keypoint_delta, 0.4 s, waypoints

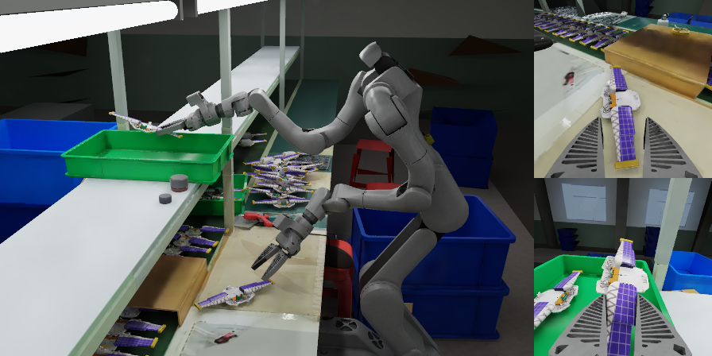R -411 535 2011, -94 34 10, 9 -3 100, 49. L -23 933 1614, -68 66 -33, -44 0 90, 72. Camera 1013, 0 34 94, 100 0 0

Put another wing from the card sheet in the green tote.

R493498500505501544498505461 L499504503500503500506501493
